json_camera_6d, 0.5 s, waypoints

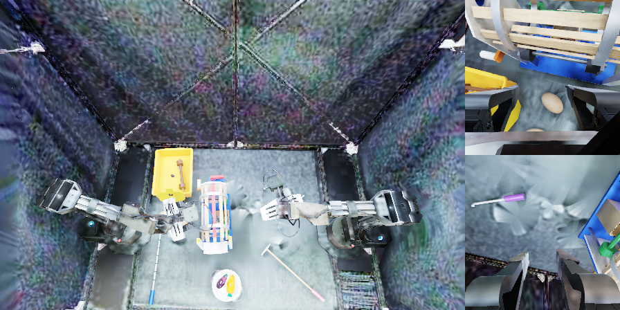R 161 197 1013, -10 12 99, -94 30 -13, 30. L -180 235 1056, 37 6 93, 29 94 -17, 59. Camera 1236, -1 -45 -89
{"right": {"position": [0.161, 0.197, 1.013], "rotation": [0.316, 0.945, -0.086, -0.944, 0.304, -0.130], "gripper": 0.030}, "left": {"position": [-0.180, 0.235, 1.056], "rotation": [0.882, -0.336, -0.332, 0.293, 0.940, -0.174], "gripper": 0.059}}

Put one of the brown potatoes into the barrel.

{"right": {"position": [0.161, 0.197, 1.013], "rotation": [0.315, 0.945, -0.086, -0.944, 0.303, -0.130], "gripper": 0.030}, "left": {"position": [-0.206, 0.261, 1.107], "rotation": [0.529, -0.784, -0.326, 0.782, 0.599, -0.173], "gripper": 0.060}}
